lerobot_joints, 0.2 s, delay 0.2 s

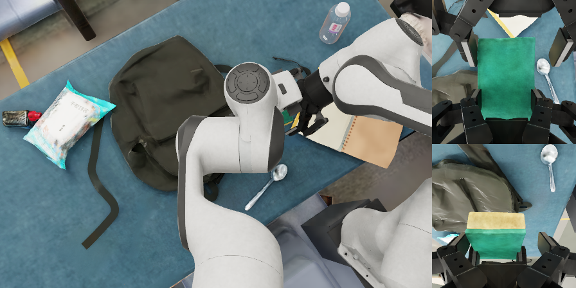R joints 27 -31 -36 -159 31 132 28, 375 -181 245, 10 64 -77, -99 16 0, 85. L joints -34 1 -9 -127 -12 133 19, 392 -136 243, -3 -17 -98, -99 16 0, 54. Camera 250 79 1181, 16 -10 -98, -55 -84 0
{"right_j1.pos": 26.6, "right_j2.pos": -31.0, "right_j3.pos": -35.8, "right_j4.pos": -158.9, "right_j5.pos": 30.5, "right_j6.pos": 131.7, "right_j7.pos": 27.9, "right_grip.pos": 100, "left_j1.pos": -33.6, "left_j2.pos": 0.7, "left_j3.pos": -8.7, "left_j4.pos": -127.4, "left_j5.pos": -11.5, "left_j6.pos": 132.9, "left_j7.pos": 19.5, "left_grip.pos": 64}

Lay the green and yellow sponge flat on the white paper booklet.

{"right_j1.pos": 26.9, "right_j2.pos": -29.7, "right_j3.pos": -35.8, "right_j4.pos": -158.2, "right_j5.pos": 31.7, "right_j6.pos": 131.8, "right_j7.pos": 26.9, "right_grip.pos": 100, "left_j1.pos": -33.6, "left_j2.pos": 0.3, "left_j3.pos": -8.7, "left_j4.pos": -127.7, "left_j5.pos": -11.6, "left_j6.pos": 132.8, "left_j7.pos": 19.5, "left_grip.pos": 17}
